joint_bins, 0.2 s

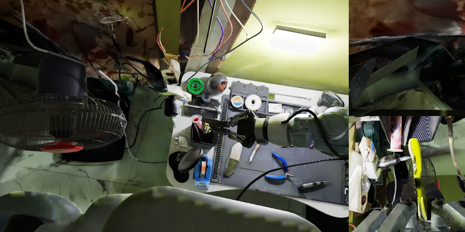R joints -123 -45 46 121 -115 -25 15, 290 -23 173, -3 84 -54, -100 -5 -2, 8. L joints 85 -25 -65 -83 -15 35 71, 424 564 161, 50 -30 -82, -51 -86 0, 101. Camera 107 36 974, 23 5 -97, 21 -98 0

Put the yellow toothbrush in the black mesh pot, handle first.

124 125 130 126 127 130 125 0 128 128 128 128 128 128 128 255
